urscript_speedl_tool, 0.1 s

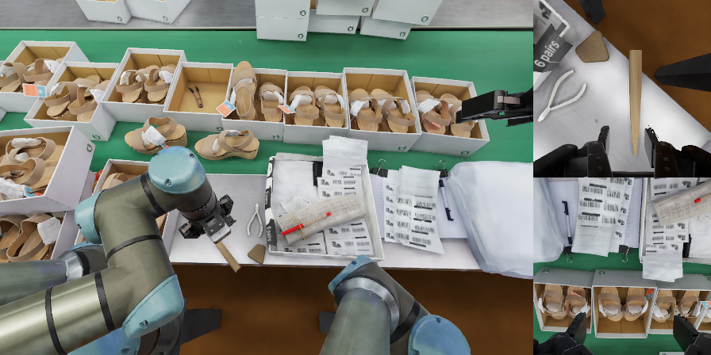R 380 351 295, 1 89 46, -100 -1 5, 87. L -148 640 185, -1 100 -1, -77 -1 -64, 39. Camera 757, -1 89 46, 100 1 0

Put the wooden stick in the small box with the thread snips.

speedl(in_tool([0.000, 0.000, 0.000, 0.00, 0.00, 0.00]), a=5) # right
rq_move(1) # right
speedl(in_tool([0.097, 0.053, 0.057, 0.04, 0.00, -0.02]), a=5) # left
rq_move(141) # left
